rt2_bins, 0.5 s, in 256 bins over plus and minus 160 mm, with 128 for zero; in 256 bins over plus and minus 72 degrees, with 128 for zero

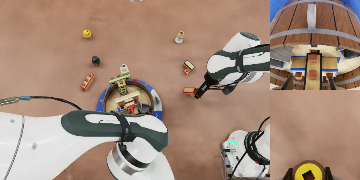R 251 -328 63, -31 18 -93, -67 65 35, 52. L 123 14 162, 67 24 -71, -35 94 -2, 55. Camera 0 1 849, 32 1 -95, 1 -100 0

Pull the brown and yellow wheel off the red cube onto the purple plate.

0 128 128 128 128 128 128 219 128 128 128 128 128 128 94
